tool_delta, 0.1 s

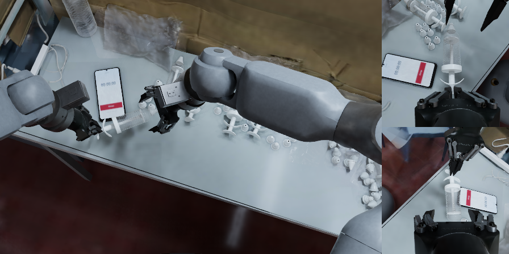R -113 928 344, -55 84 4, -33 -26 91, 72. L -233 974 322, 27 96 12, 39 0 -92, 6. Camera 1063, 0 95 32, 100 0 0

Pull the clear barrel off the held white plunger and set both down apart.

R501501506500500500499 L496503499499500503494
